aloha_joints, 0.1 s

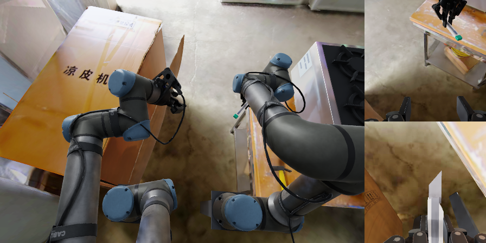R joints -90 -108 -107 -64 100 36, 516 -313 183, -13 15 -98, -61 -79 -4, 20. L joints -76 -63 -128 -65 56 67, 398 31 391, 33 -52 -79, -85 -53 0, 60. Camera 10 6 1052, 41 1 -91, 7 -100 2
[-1.331, -1.097, -2.233, -1.143, 0.977, 1.168, 0.68, -1.568, -1.881, -1.860, -1.112, 1.748, 0.636, 0.23]

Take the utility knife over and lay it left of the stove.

[-1.332, -1.097, -2.230, -1.142, 0.976, 1.167, 0.69, -1.666, -1.960, -1.850, -1.012, 1.671, 0.430, 0.00]
